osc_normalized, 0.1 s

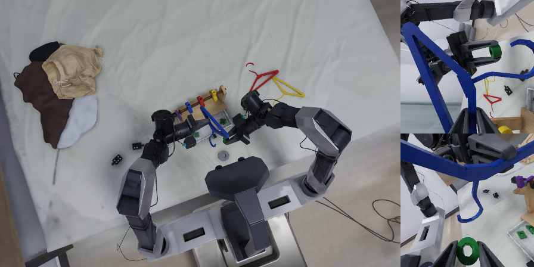R 261 -59 274, -16 85 -51, 81 -18 -55, 23. L 345 -7 315, 5 -95 -31, -19 29 -94, 9. Camera 173 82 1302, 14 -5 -99, -34 -94 0

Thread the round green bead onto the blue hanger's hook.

[0.001, 0.001, 0.005, 0.005, -0.005, 0.001, 1.00, -0.007, -0.027, -0.005, -0.004, -0.008, -0.015, 1.00]
